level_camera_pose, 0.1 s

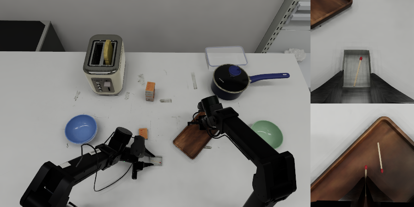R 224 884 406, -1 93 37, 100 0 4, 1. L -12 888 243, 81 58 -3, -2 -2 -100, 33. Camera 902, 0 87 50, 100 -1 0
R556721352499593537600500504001 L497722311581558497498498400033

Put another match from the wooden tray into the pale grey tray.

R550716346493593537598499521000 L497722311581559497497498400032
